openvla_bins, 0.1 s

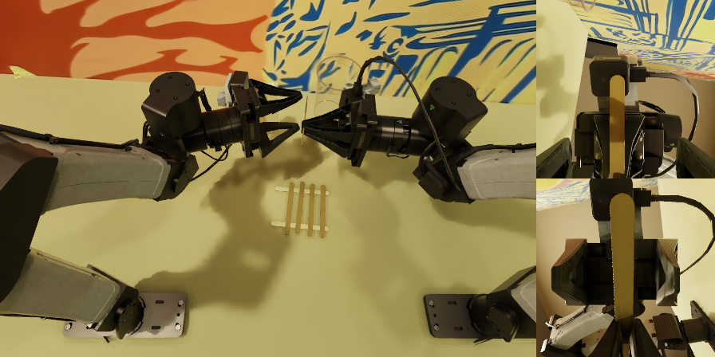R 67 -82 483, -99 -12 8, 0 59 81, 8. L 38 -107 496, 96 -23 16, -1 -59 -81, 64. Camera 587, 1 -43 -90

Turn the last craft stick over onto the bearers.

129 126 128 130 129 130 10 131 131 127 128 129 130 166
